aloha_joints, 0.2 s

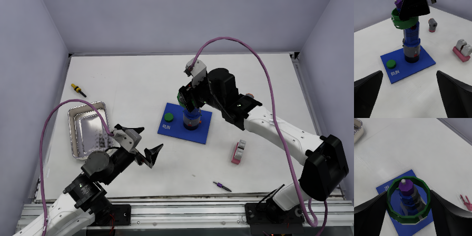R joints 39 88 71 -6 -4 -7, 366 -2 237, 66 63 -40, 71 -70 8, 66. L joints -44 22 16 6 -1 1, 200 124 223, 74 -68 1, -68 -74 1, 86. Camera -155 47 969, 50 -1 -87, -1 -100 1
[-0.772, 0.376, 0.281, 0.110, -0.025, 0.015, 0.99, 0.675, 1.534, 1.235, -0.102, -0.065, -0.124, 0.76]

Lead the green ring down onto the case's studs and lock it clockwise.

[-0.772, 0.376, 0.281, 0.110, -0.025, 0.015, 1.00, 0.655, 1.489, 1.123, 0.015, -0.089, -0.162, 0.29]
